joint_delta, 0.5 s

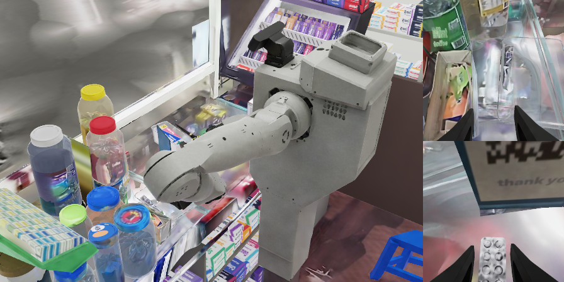R joints -26 -39 60 106 -35 -35 12, 477 56 13, 30 71 -63, 91 -42 -3, 36. L joints -3 106 -58 -149 75 -24 -51, 300 331 155, 82 0 -58, -1 -100 -2, 39. Camera -562 1294 1275, 48 -67 -56, -81 -58 0

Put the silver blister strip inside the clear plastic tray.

R503500499499502502498484 L500500500500500500500501
